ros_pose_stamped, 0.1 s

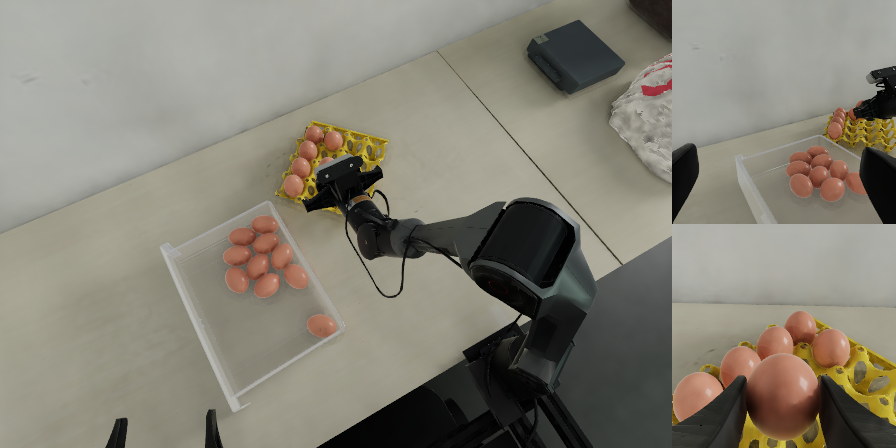R 472 -173 111, 92 -3 -39, -2 -100 2, 42. L 167 205 247, 92 -39 -1, -39 -91 -11, 99. Camera 117 -13 755, 35 -17 -92, -46 -89 -1
right_pose: {position: {x: 0.4723, y: -0.1734, z: 0.1114}, orientation: {x: 0.835, y: -0.004, z: 0.550, w: 0.017}}
right_gripper: {position: 0.0422}
left_pose: {position: {x: 0.1666, y: 0.2050, z: 0.2469}, orientation: {x: 0.689, y: -0.181, z: 0.695, w: 0.100}}
left_gripper: {position: 0.0988}

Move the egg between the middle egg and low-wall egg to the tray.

right_pose: {position: {x: 0.4937, y: -0.1958, z: 0.1146}, orientation: {x: 0.818, y: -0.056, z: 0.571, w: 0.036}}
right_gripper: {position: 0.0361}
left_pose: {position: {x: 0.1666, y: 0.2051, z: 0.2472}, orientation: {x: 0.689, y: -0.181, z: 0.695, w: 0.100}}
